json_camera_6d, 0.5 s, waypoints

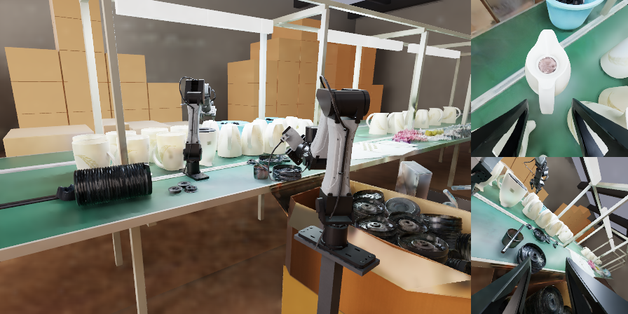R 231 -43 1118, -19 -22 96, 70 -72 -3, 52. L -177 -245 1823, 4 59 81, 100 2 -6, 65. Camera 418, 0 -97 -24
{"right": {"position": [0.231, -0.043, 1.118], "rotation": [-0.692, -0.660, -0.291, 0.697, -0.717, -0.030], "gripper": 0.052}, "left": {"position": [-0.177, -0.245, 1.823], "rotation": [0.050, -0.810, 0.585, 0.998, 0.017, -0.060], "gripper": 0.065}}

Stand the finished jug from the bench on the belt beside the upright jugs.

{"right": {"position": [0.231, -0.042, 1.118], "rotation": [-0.693, -0.660, -0.291, 0.696, -0.717, -0.031], "gripper": 0.053}, "left": {"position": [-0.176, -0.261, 1.816], "rotation": [0.044, -0.832, 0.553, 0.998, 0.011, -0.062], "gripper": 0.066}}
